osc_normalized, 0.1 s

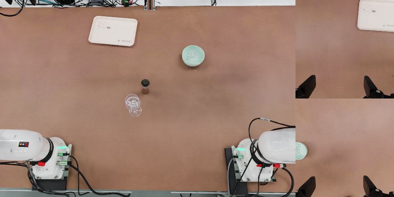R 540 -605 504, -7 1 -100, -19 -98 0, 89. L 528 498 494, 6 2 -100, -4 -100 -3, 89. Camera -62 -7 1060, 33 2 -95, 1 -100 -2

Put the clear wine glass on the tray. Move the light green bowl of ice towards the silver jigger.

[0.001, 0.034, -0.046, 0.000, 0.000, 0.000, -0.10, -0.031, -0.040, -0.022, 0.000, -0.005, 0.001, -1.00]
